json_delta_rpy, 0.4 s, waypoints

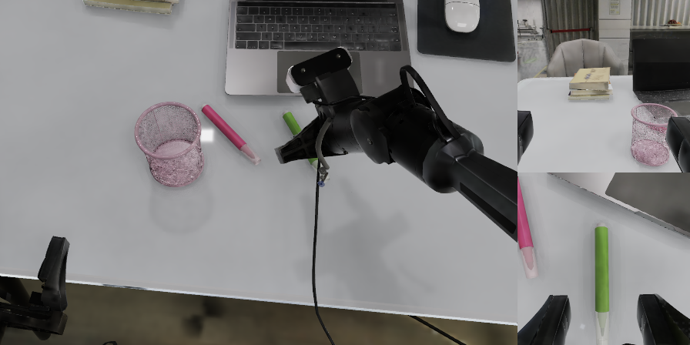R 398 -50 82, 44 25 -86, 50 -87 0, 43. L 180 271 197, 100 -9 2, -9 -99 -6, 89. Camera 8 4 733, 45 3 -89, 7 -100 0

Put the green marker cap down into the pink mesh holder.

{"right": {"position": {"x": 55.0, "y": 33.7, "z": -45.4}, "rotation": {"roll": -8.8, "pitch": 13.9, "yaw": -1.1}, "grip": 0.37}}
